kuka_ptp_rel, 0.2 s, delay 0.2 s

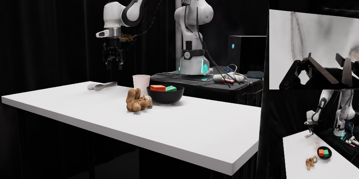R joints -13 11 -15 -142 11 152 -42, 419 -219 125, 1 5 -100, -9 99 5, 74. Camera 1541 943 325, -73 -66 -19, -67 74 -1

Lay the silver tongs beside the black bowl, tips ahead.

PTP_REL {A1 -1.61, A2 1.64, A3 -0.44, A4 1.71, A5 0.12, A6 -0.13, A7 -2.10}
